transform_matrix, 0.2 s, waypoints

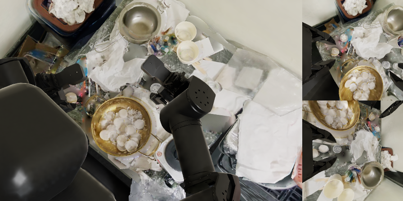R 399 10 49, -1 37 -93, 100 5 0, 54. L 195 215 41, 21 -12 -97, -49 -87 0, 58. Camera 133 -174 1351, 16 14 -98, 64 -77 0
right matrix: -0.045 0.999 -0.015 0.399 0.927 0.047 0.373 0.010 0.373 0.003 -0.928 0.049; gripper: 0.054
left matrix: 0.843 -0.493 0.214 0.195 -0.479 -0.870 -0.117 0.215 0.244 -0.004 -0.970 0.041; gripper: 0.058

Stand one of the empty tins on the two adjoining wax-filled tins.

right matrix: -0.018 1.000 -0.010 0.397 0.930 0.020 0.367 0.021 0.367 -0.003 -0.930 0.044; gripper: 0.055
left matrix: 0.844 -0.493 0.213 0.196 -0.479 -0.870 -0.117 0.215 0.243 -0.004 -0.970 0.041; gripper: 0.057
